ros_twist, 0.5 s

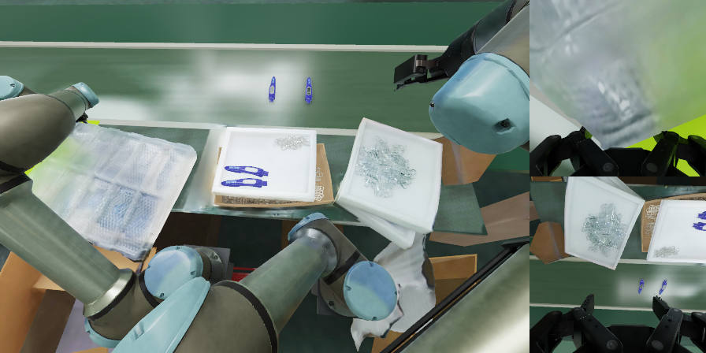R 376 -283 447, 50 -2 -86, -1 100 -3, 88. L 507 869 47, 22 21 -95, -70 72 0, 88. Camera 7 -23 785, 41 9 -91, 9 -99 -6

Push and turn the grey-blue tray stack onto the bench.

right_twist: {linear: {x: 0.000, y: 0.000, z: 0.000}, angular: {x: 0.00, y: 0.00, z: 0.00}}
right_gripper: {position: 0.088}
left_twist: {linear: {x: 0.007, y: 0.006, z: 0.055}, angular: {x: 0.00, y: 0.00, z: 0.00}}
left_gripper: {position: 0.088}
